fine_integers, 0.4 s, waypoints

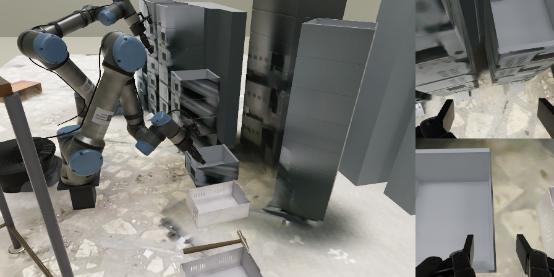R 545 -235 162, 64 7 -77, 11 -99 0, 48. L 374 307 565, 49 1 -87, -2 -100 -2, 88. Camera 244 -1444 910, 23 86 -45, 97 -24 3
54478,-23473,16161,-29144,-1577,-10540,4806,37394,30660,56476,-30301,323,-7857,8758

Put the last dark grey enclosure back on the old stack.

61869,-22789,10836,-28977,-1586,-10508,3585,37395,30661,56475,-30302,322,-7857,8760
